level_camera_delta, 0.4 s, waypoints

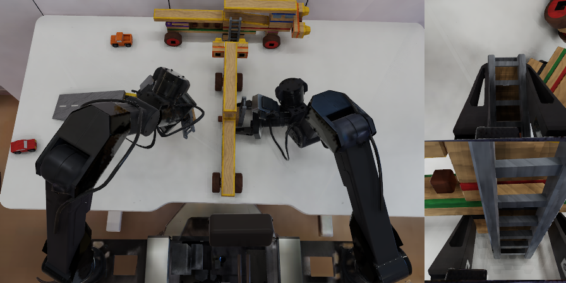R 53 928 377, -97 24 3, 3 0 100, 63. L -64 880 379, 32 86 40, 71 -50 50, 31. Camera 954, 0 95 32, 100 0 0

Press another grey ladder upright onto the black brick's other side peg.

R500500500500500500459 L508498502477481482469
